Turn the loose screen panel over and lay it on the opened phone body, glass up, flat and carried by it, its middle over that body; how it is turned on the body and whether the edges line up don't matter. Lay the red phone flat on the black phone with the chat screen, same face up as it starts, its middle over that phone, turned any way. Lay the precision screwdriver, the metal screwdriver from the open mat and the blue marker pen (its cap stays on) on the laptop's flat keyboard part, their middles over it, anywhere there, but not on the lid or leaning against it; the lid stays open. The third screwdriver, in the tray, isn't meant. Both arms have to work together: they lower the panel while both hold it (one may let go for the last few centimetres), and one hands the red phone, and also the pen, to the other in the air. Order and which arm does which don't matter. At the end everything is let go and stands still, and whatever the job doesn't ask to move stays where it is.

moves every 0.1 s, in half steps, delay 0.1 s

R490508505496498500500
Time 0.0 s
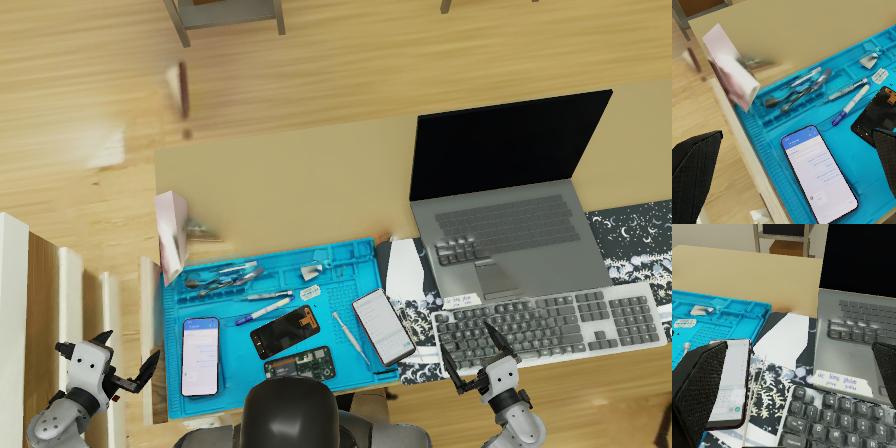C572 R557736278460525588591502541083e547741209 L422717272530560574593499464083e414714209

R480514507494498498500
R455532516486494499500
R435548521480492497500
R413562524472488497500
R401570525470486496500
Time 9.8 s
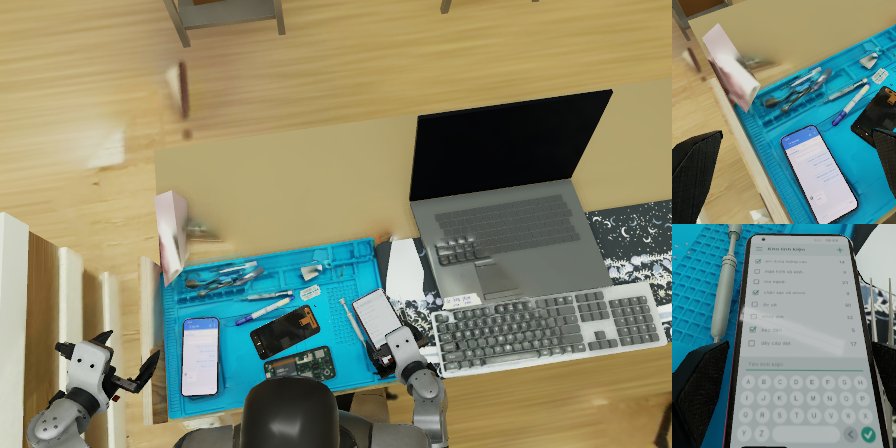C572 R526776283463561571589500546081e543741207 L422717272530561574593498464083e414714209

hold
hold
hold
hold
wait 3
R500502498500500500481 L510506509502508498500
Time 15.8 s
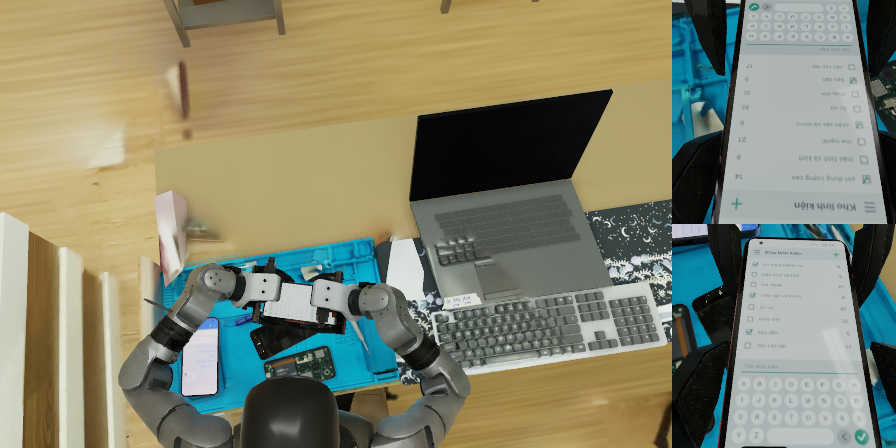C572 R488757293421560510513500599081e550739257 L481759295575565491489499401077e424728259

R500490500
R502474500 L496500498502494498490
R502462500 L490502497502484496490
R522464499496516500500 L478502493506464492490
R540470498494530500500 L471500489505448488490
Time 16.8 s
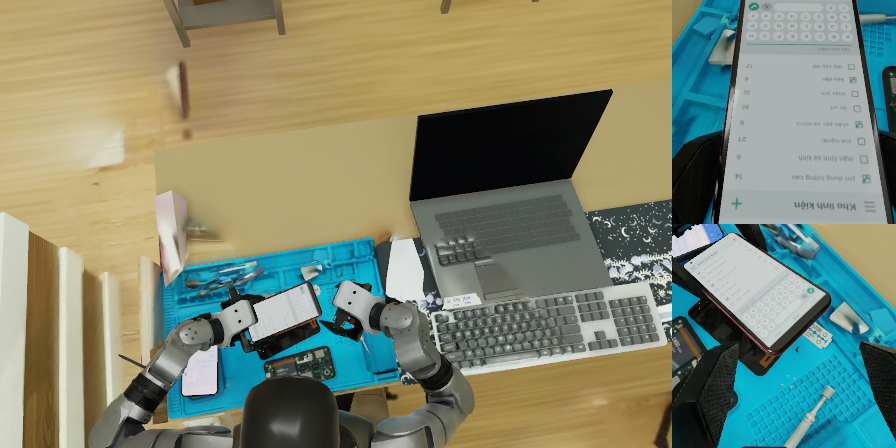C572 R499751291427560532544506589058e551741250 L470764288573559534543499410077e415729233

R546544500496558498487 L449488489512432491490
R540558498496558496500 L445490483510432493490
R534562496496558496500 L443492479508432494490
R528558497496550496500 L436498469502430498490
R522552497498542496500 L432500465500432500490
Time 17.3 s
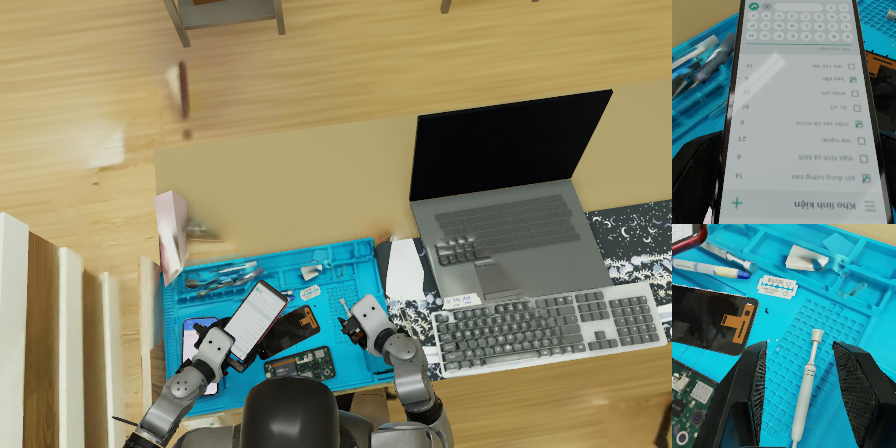C572 R507762290446563556578512562036e544749234 L457766282546556569584498446077e418726211

R516538497500530496500 L426502458496432502490
R508528498498520496500 L422502454492434504490
R502514498500508498500e499498486 L421506448488434505490
R496508496e508498494 L423510446486436503490
R492506490 L450524453488454501490
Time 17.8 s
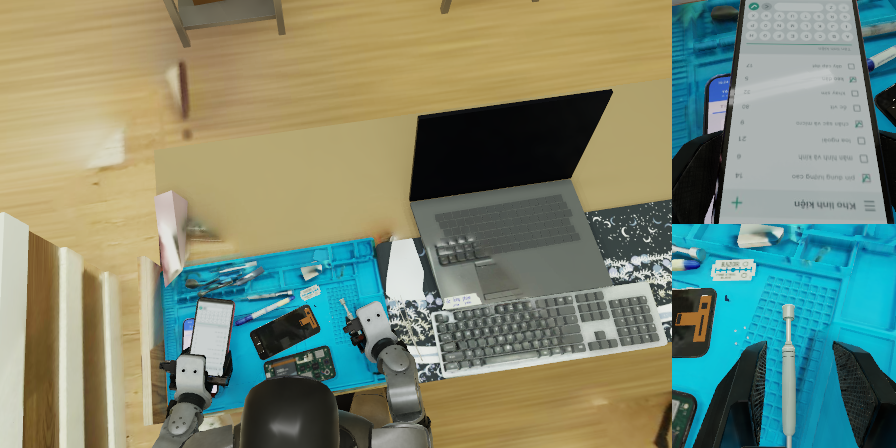C572 R511768291460564566589510545036e538750225 L439767272503561580600500496077e427722195

R492504492 L476534463488476501490
R496504492 L497532474490492499490
R496506492 L503526480492498500490
R496504494 L505514486
R494502496 L507510488e494490500
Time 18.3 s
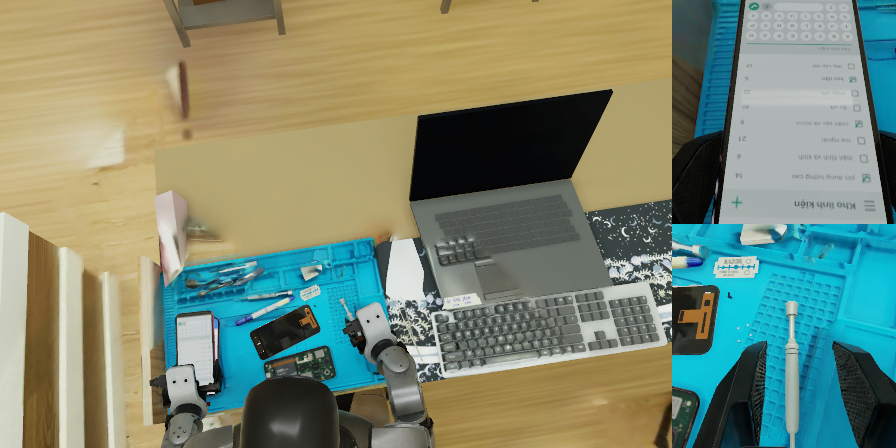C572 R510768290459564565589511545036e539750224 L434772268490565576599501512077e432722192

R496502498 L507506488e494490500
L507506488
L507506488496498496490
L507506488496498496490
L506504492
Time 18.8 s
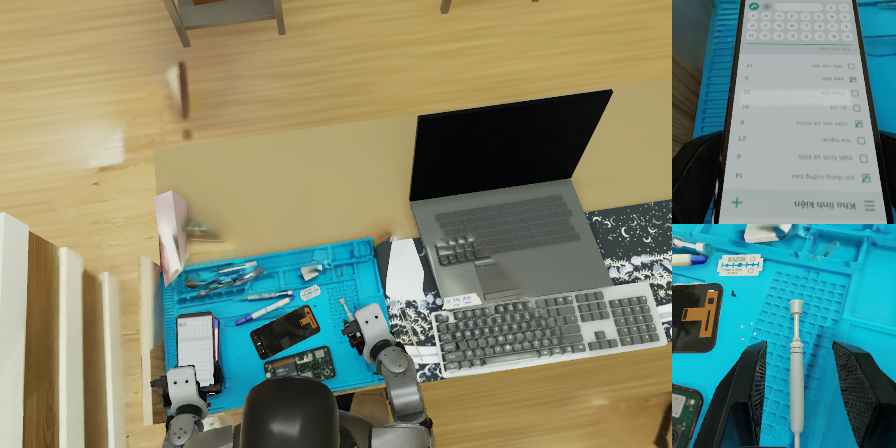C572 R510769290459564565588511546036e539750224 L434772267490565575599501512077e431721192

L506502496
hold
hold
hold
hold
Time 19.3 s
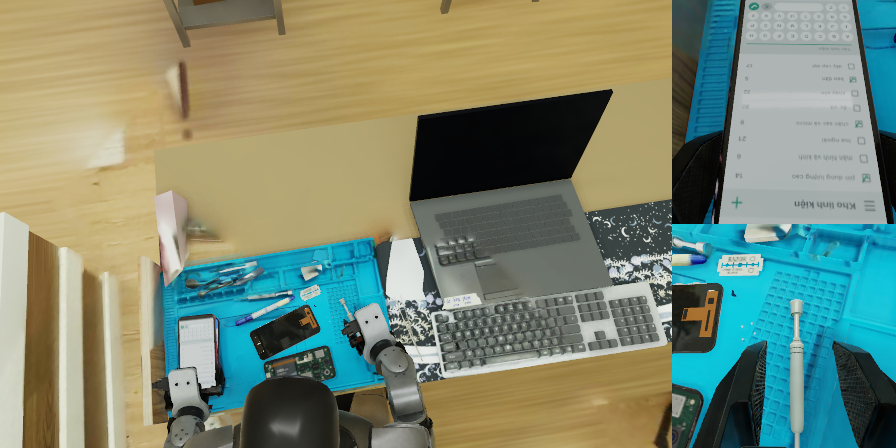C572 R510769290459564565588511546036e539750224 L435773266490566575599500512077e431721192

R500506498500500500484 L500500500500500500514
R498510498500500500484 L500498500500500500506
R498524498500502498491 L500498500498500500505
R498532500 L498504496
R498536500 L498498498498500500500
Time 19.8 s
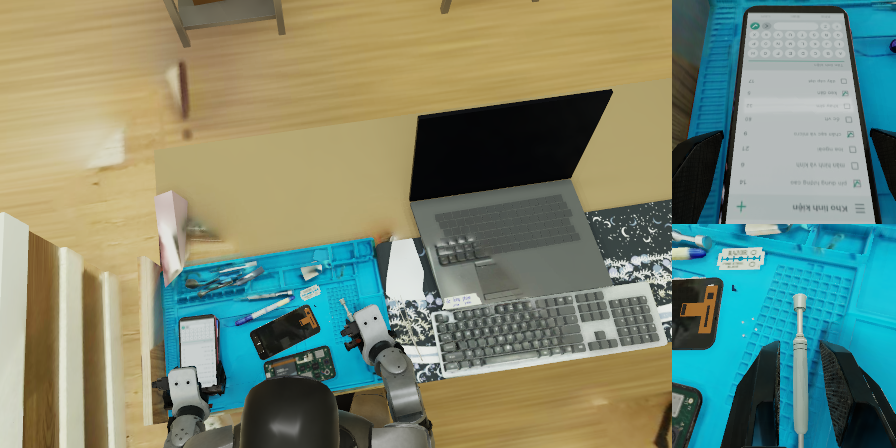C572 R509771289459564564588511546021e539749222 L435772267490565575599500513082e431720192

R498534502 L498488502
R498526502 L509470520508510502500e477486513
R498518502 L520456537512520501500e463486524
R500510500 L547458562516542501500
R502508496 L568466581518556499500
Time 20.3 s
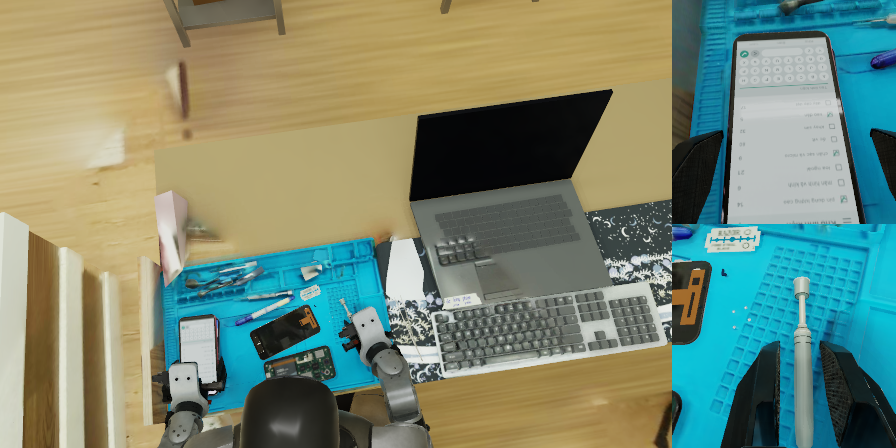C572 R508776290459563566588510546021e539749220 L437767271496562579600501504082e426719195

R504510496496502500478 L578484576510570501500
R504510496496502500479 L571502558498570506500
R502508494496502500491 L562514543487570511460
R504508494496502498491 L558518535481568513460
R504508494496502498491 L549528526475568517466
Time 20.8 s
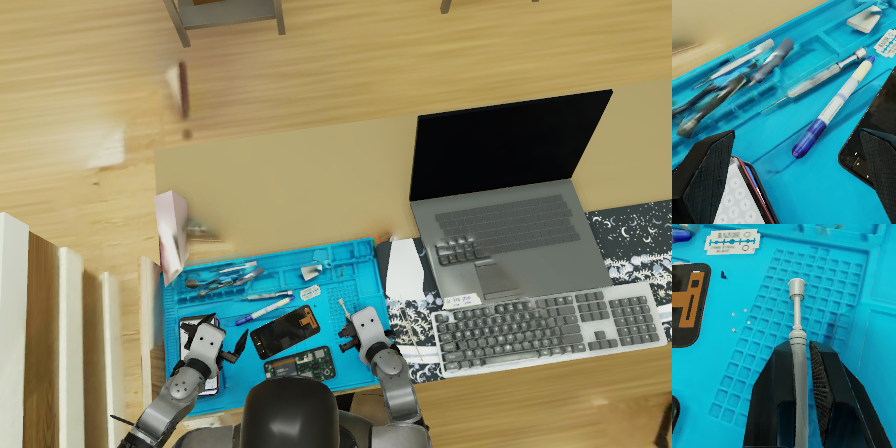C572 R508777290459563566588510545009e538749219 L453762287536557573588506452059e415723215

R504508494 L545532520471566520485
R504508494 L537534516469562522495
R502506496 L533540510467560524500
R502506496 L516536507475544519500
R504504498 L504532502479530517500
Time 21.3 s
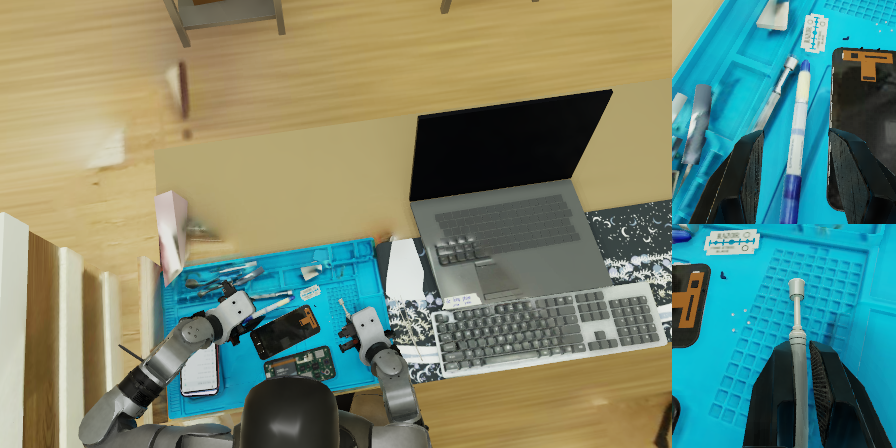C572 R508777290459563566589510545009e538749219 L466766293559572537551503414035e413724239

R504504498 L494518502489512511500
R502504498 L495502510498504506500
R502504498 L491496510
R502504496 L493492514
R502504496 L493490516
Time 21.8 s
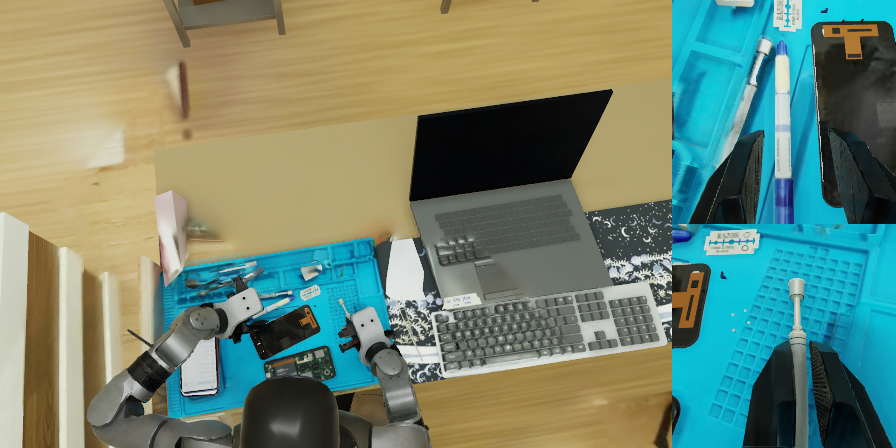C572 R508777290459563566589510545009e538749219 L467770291558578524542497409035e415725245

R502504498 L493490516
R502504498 L495490514
R502504498 L497494510
R502504498 L496496506
R502504498 L498498504
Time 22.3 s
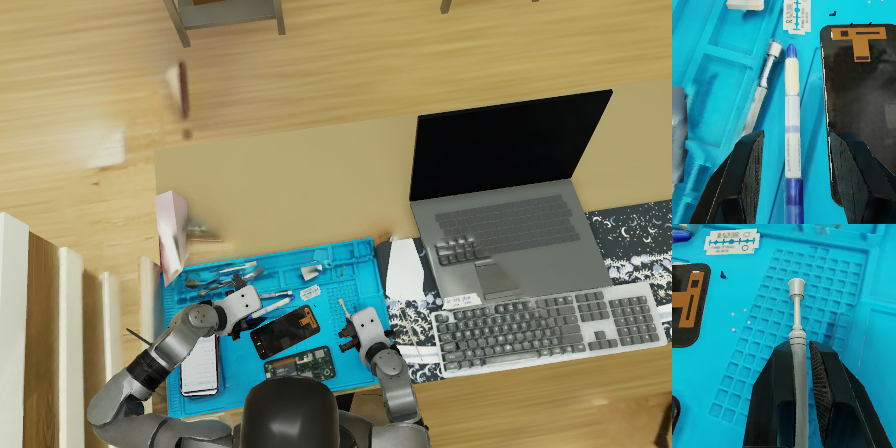C572 R508777290459563566589510545009e538749219 L466769293557578526543499410035e415724245

R502504498
R502504498
R502504498
R502504498
R502496500
R502488500
R508464508500506498491
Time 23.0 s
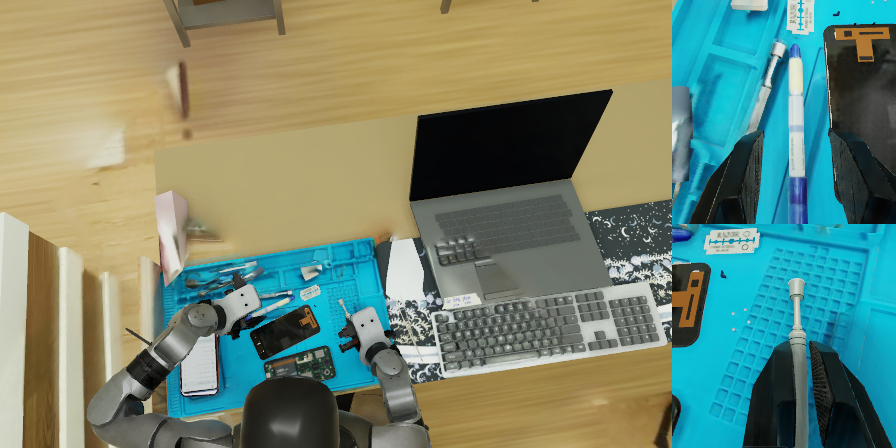C572 R508777290459563566589510545009e538749220 L466769293557578527543499410035e415724245

R513442515502510498491
R554436541506516498491
R587440560510516497491
R618456568508518498491
R626460572508520498491
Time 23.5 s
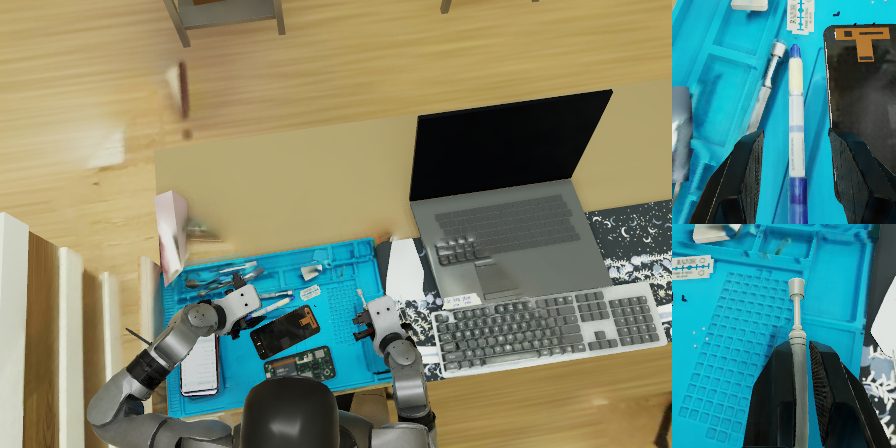C572 R520769295469567567593507536009e540750228 L466769293557578527543499410035e415724246

R626460574510520497491
R626460576510520497491
R628458578512518497491
R628456580514518497491
R616470572514516497491
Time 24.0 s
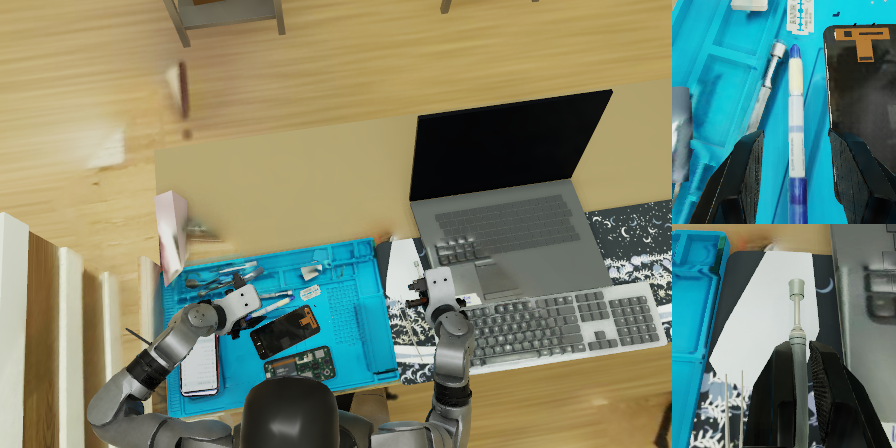C572 R547765309482568571598503522009e551744239 L466769293557578527543499410035e415724246

R602484567512514497491
R564498547512508497491
R536504530512504497491
R509502520514500497491
R503498520512498497491
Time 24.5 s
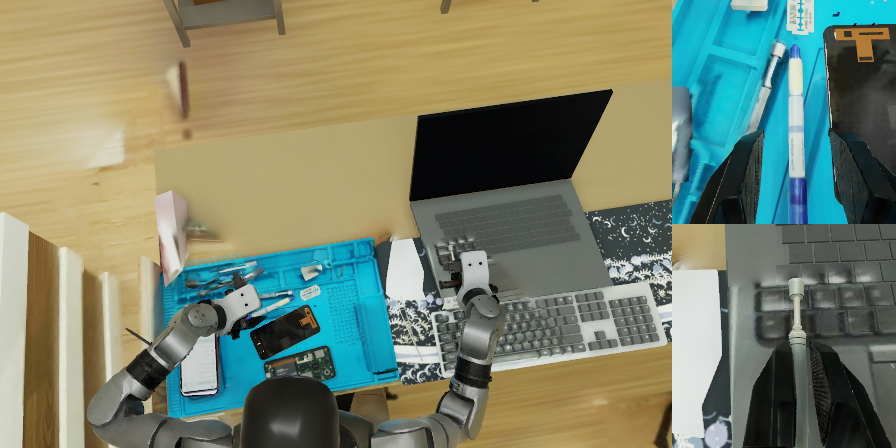C572 R562768316488568573599503513009e556740244 L466769293557578527543499410035e415724246

R503490520512498497491
R503488518512498497491
R503486516510498497491
R503484516510500497491
R503484514508500498491
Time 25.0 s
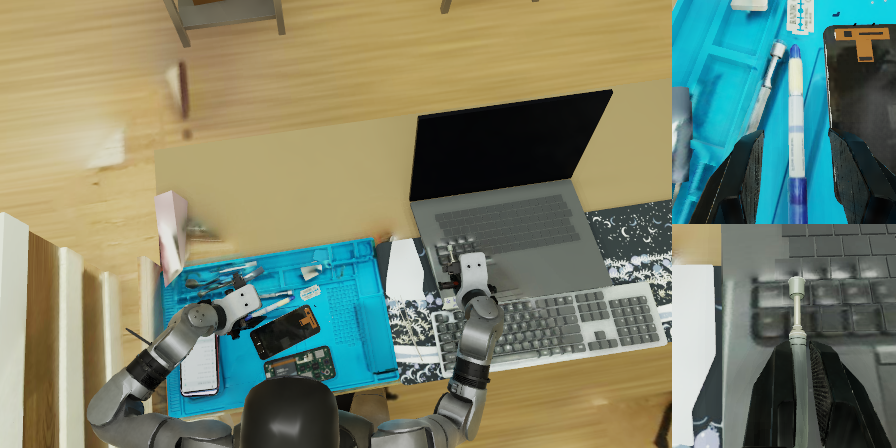C572 R563770317488566574599502514009e555741243 L466769293557578527543499410035e415724246

R503484514508500498491
R501484514508500498491
R503484514508500498491
R503482516508500498491
R503482516508500498491
R503484514508500498525 L504504500500500500490
R501482514508500498525 L508508502500500500490
R499482514508498500519 L512522503500500500495
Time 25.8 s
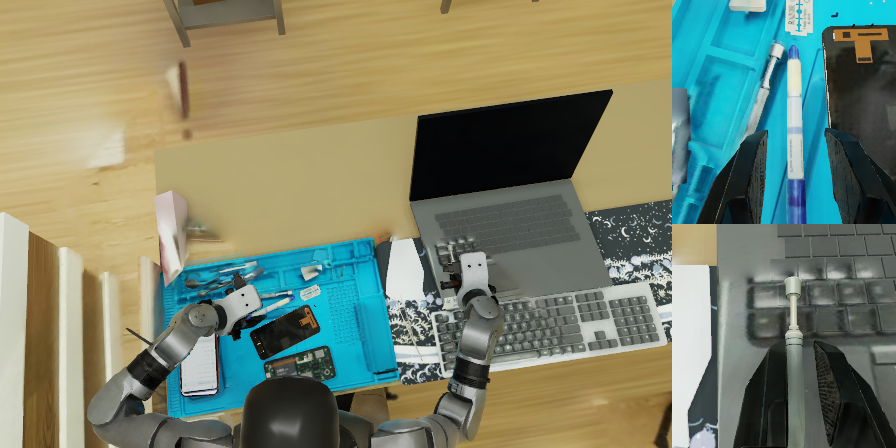C572 R564770317490567574599500513022e555741243 L466769293558577526542499409028e415725246

R489482513508496504500 L512532505
R489474513508496504500 L508538504
R489464513508496504500 L502538504
R491442512508494502500 L498530502
R491418512510492499500 L496522500
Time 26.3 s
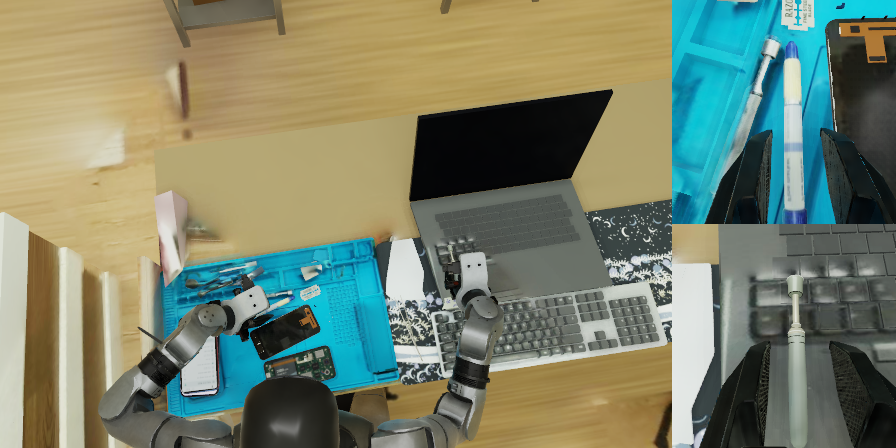C572 R563769317488567573599502514033e555741243 L469775294558577526542499409025e417729247

R454424496512470499500 L498512498
R411444479512450503500 L498508496
R384458468512434503500 L498508494498498502475
R374460466514428503500 L498510494496498502475
R374462464514428501500 L498510492496498502488
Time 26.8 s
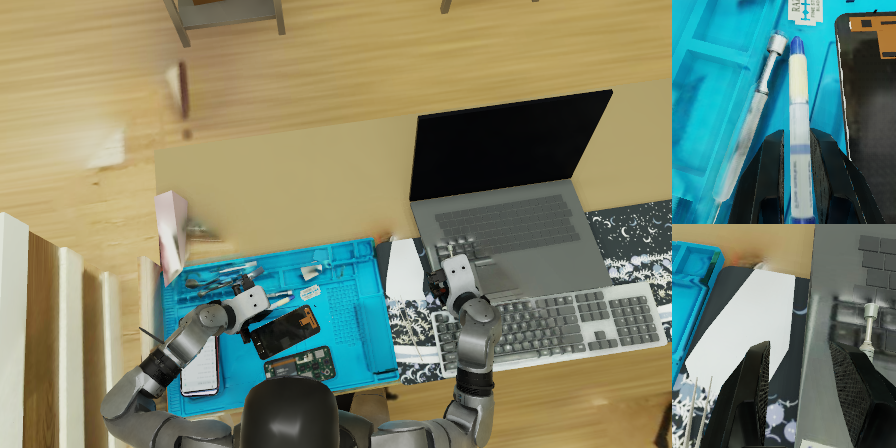C572 R548761311466566568591504541033e558738241 L469777295558577528543501409012e418729247

R374466462514428503500 L498510492496500502490
R376468462514428503500 L498508492496500502490
R376470458512426503500 L498508492496500502490
R380472460512430503500 L498508492
R386474460512434503500 L498508492
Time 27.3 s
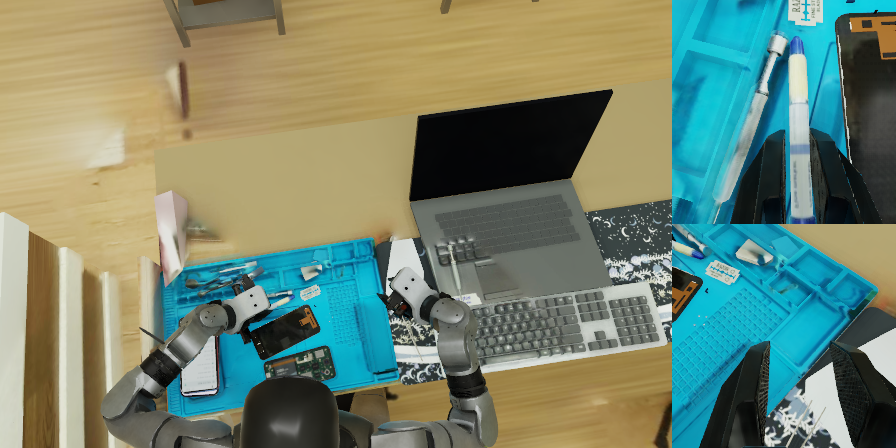C572 R522757301434562543557504582033e560737241 L469777295558577528543501410011e418729247

R414478470510450503500 L498508492
R439482481508464504500 L498508494
R468484494508480502500 L498508492
R486484503508490502500 L498508492
R496484508508498502500 L498508494
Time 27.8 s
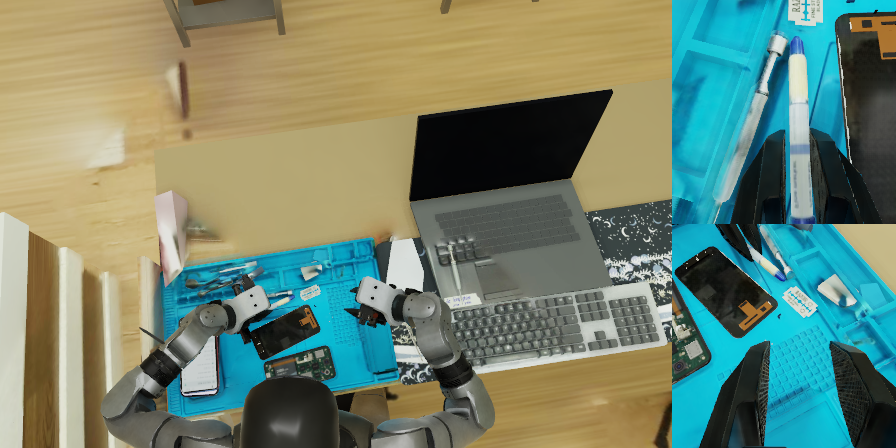C572 R507756294423560522531504595033e559736246 L469777295558577528543501409011e418729247

R499484510510498501500 L498508492
R499484512510498501500 L498508492
R499484512510500501500 L498508492
R501486510506500502500 L498508492
R502490508 L498508492
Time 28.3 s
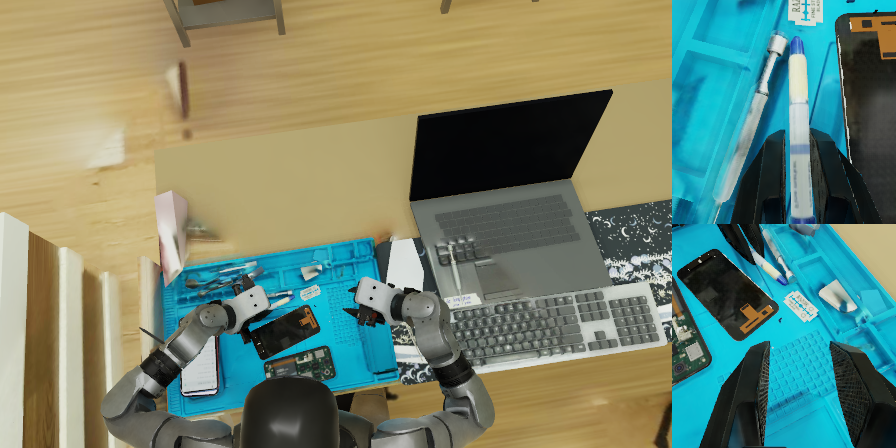C572 R507755295423559523529502596033e559736246 L469777295558577528543501409011e418729247

R500494504 L498508492
L498508492
L498508492
L498498492
L498488492
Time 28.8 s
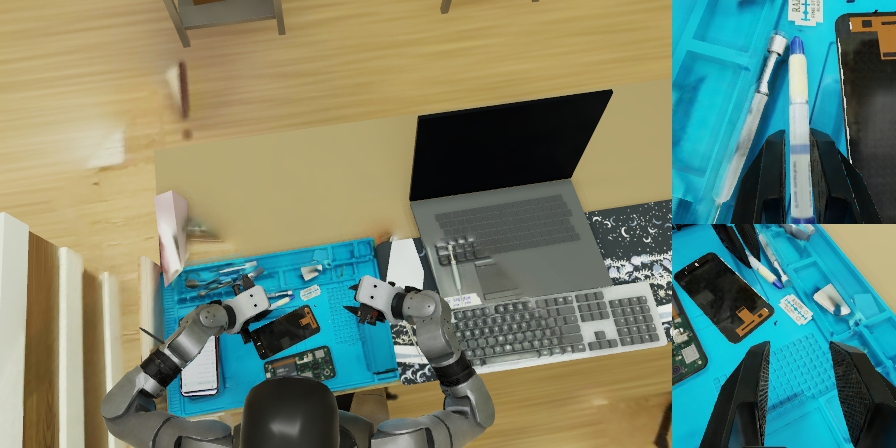C572 R507754295423559524530501595033e559736247 L469777295558577528543501409011e418729247

L510460495496508500490
L522432503498516498490
L553430511502538496490
L571450510500554498490
L579472512500564500490
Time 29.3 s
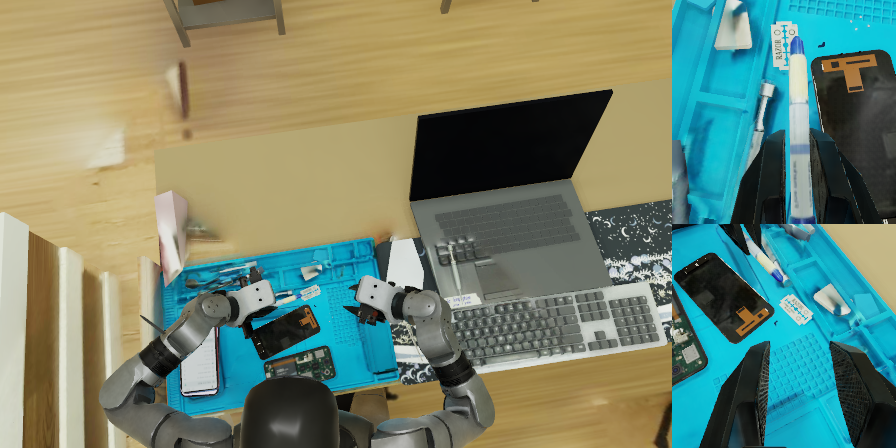C572 R507754295423559524530501595033e559736247 L475767296561577518528500404011e419726253

L577480514500566502490
L569486515500562502490
L567486515500560502490
L543492514500542502490
L529492511502530500490
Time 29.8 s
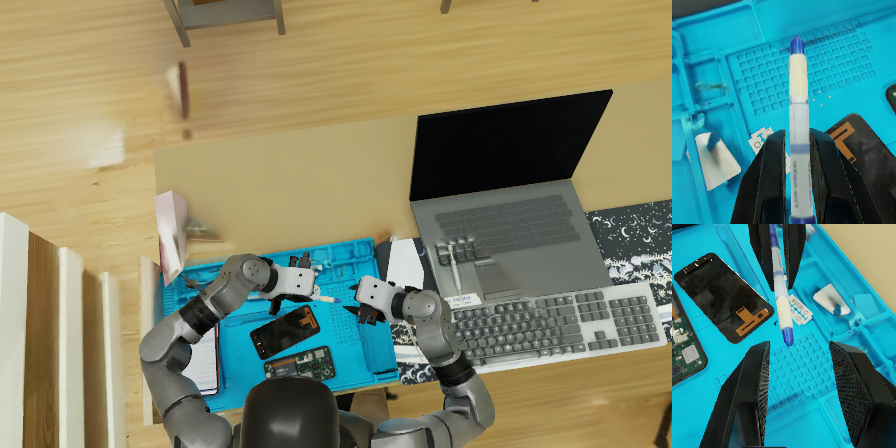C572 R507754295423559524530501595033e559736247 L492762298563576486481499402011e433724269

L510492509502514500490
L506490508504508500490
L504490506
L504488506
L506488506
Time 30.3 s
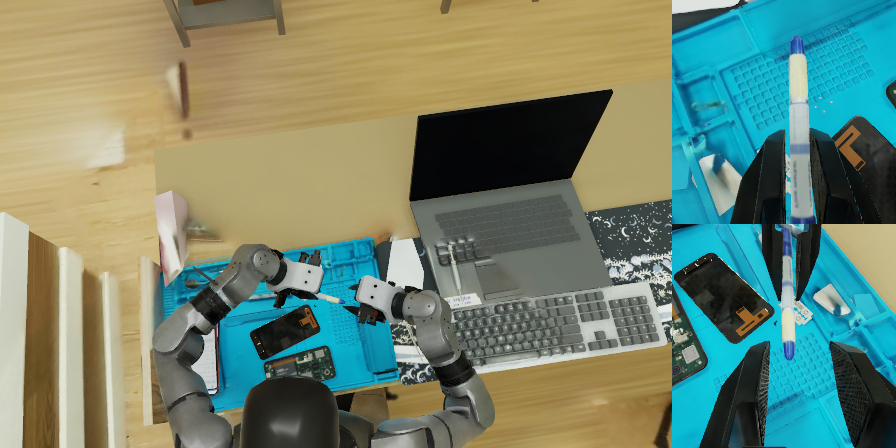C572 R507754295423559524530501595033e559736247 L494763299561577480472497404011e437723272

L506488506
L504490504
L502494504
L502496502
L502496502
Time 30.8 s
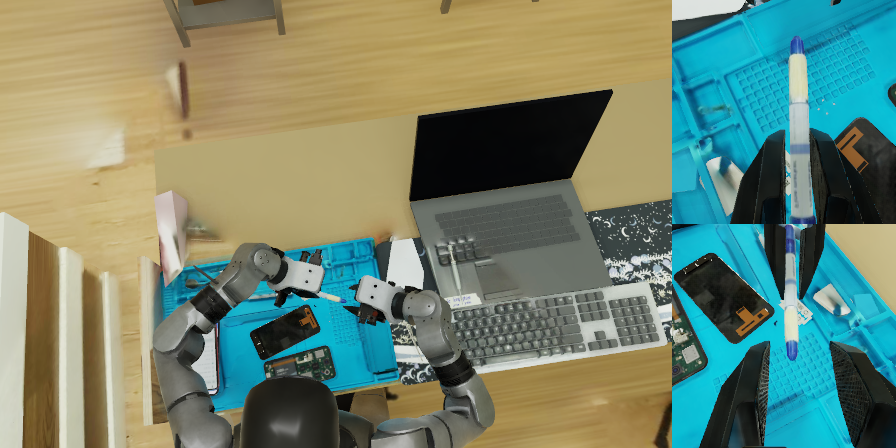C572 R507754295423559524530501595033e559736247 L495761299561577481471499404011e438723273

hold
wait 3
R496506500
R492510500
R480524501
R470534504500498500500
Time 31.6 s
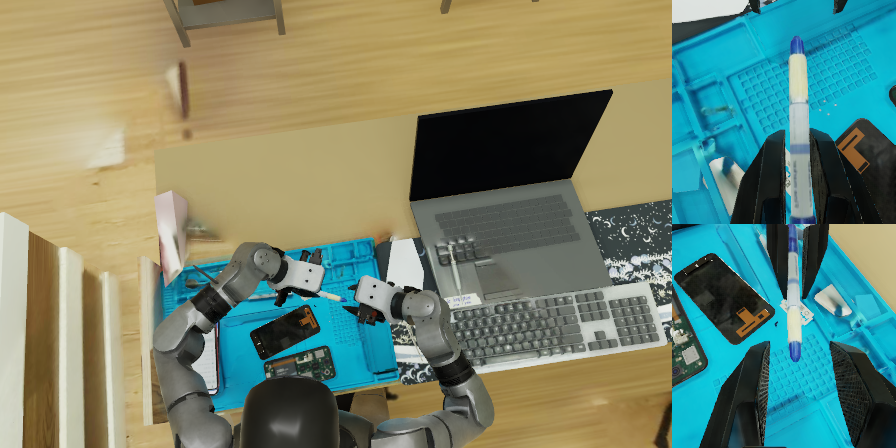C572 R506755295422558523529501596033e558737247 L495761299561577481471500404011e438723273

R468538506
R470540508
R476532505
R482524503
R490512501
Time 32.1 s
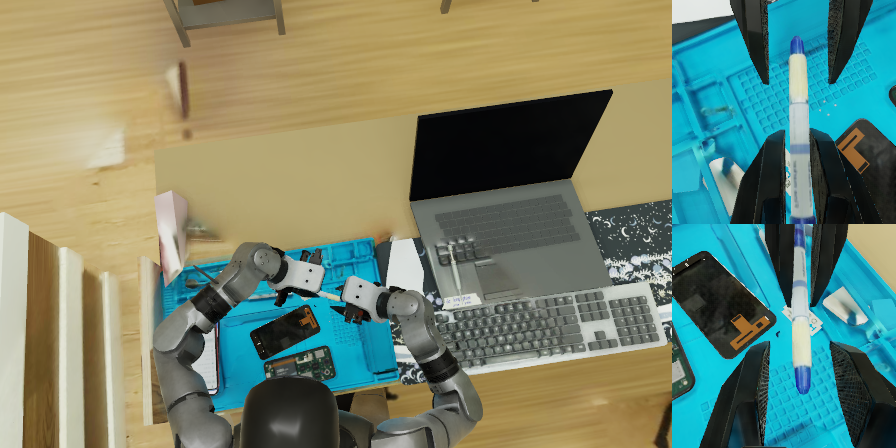C572 R500762297422558523529502596033e554740248 L495761299561577481471500404011e438723273

R494506500
R496502500502498500467
R496502500502498500467
R496502498502498500480
R496502498500498500490
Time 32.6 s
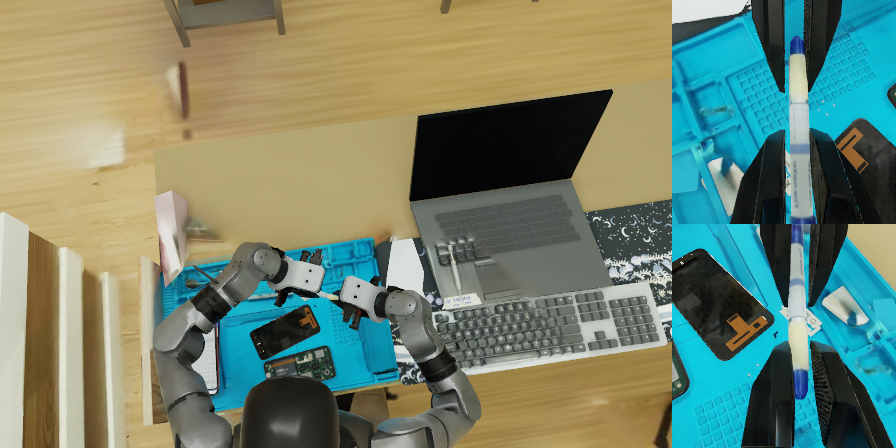C572 R500762297422558523529501596010e554740248 L495761299561577481471499404011e438723273

R496502498500498500490
R496500496500498500490
R498500496
hold
hold
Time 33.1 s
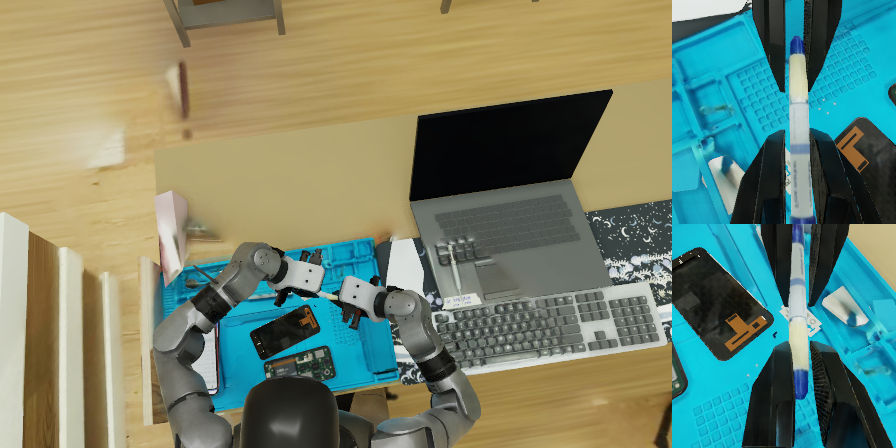C572 R500763297422559523529500596010e554740248 L495761299561577481471499404011e438723273

hold
L500500500500500498524
L500500500500500498524
L500498500500500500518
R502500506
R520500501500506500491 L492494500
R536500498500508500491 L488488501
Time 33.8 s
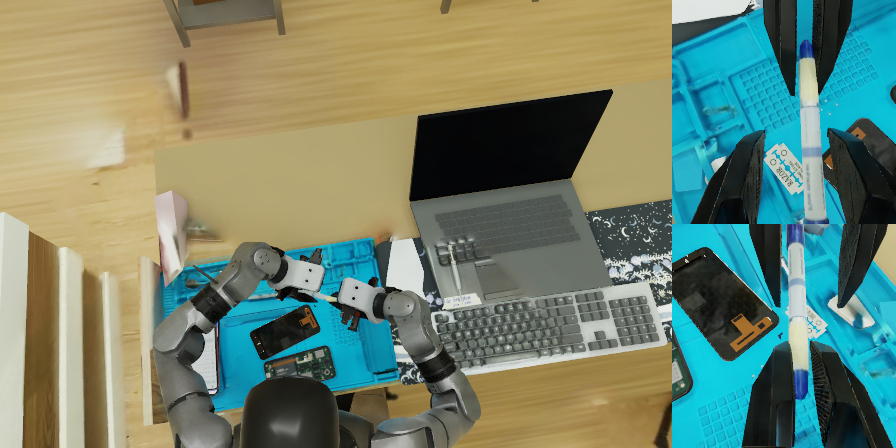C572 R500763296422558522528501596010e554740247 L495761300561577482471500404033e437723272

R576496494500518500491 L468470500498496496540
R604492495502524502491 L450456499498492492540
R631488507504536502491 L421458478493474476526
R641482521506544502491 L402470459490460464507
R648482535506556500491 L391472449490452456500
